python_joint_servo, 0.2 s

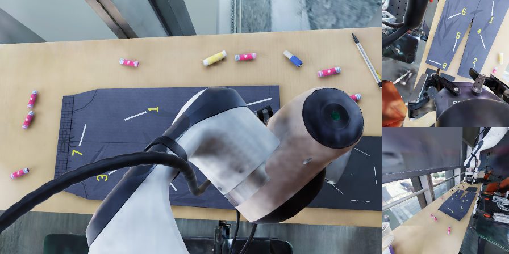R joints 3 26 -28 -117 29 131 25, 530 -208 126, -1 19 -98, 94 34 5, 85. Camera 454 -191 850, 17 18 -97, 5 -98 -17
arm.servo_j([0.046, 0.448, -0.494, -2.035, 0.500, 2.284, 0.440])
arm.gripper.move(0.085)

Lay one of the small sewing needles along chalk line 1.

arm.servo_j([0.049, 0.690, -0.574, -1.853, 0.574, 2.354, 0.584])
